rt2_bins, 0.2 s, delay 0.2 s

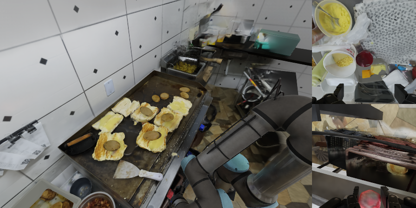R 203 -247 76, 33 -39 -86, 1 91 -41, 42. L 377 575 431, 51 0 -86, -3 100 -1, 87. Camera 147 8 904, 40 -64 -65, -85 -53 1

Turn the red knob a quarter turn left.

0 128 128 128 105 129 128 132 128 128 128 128 128 128 2
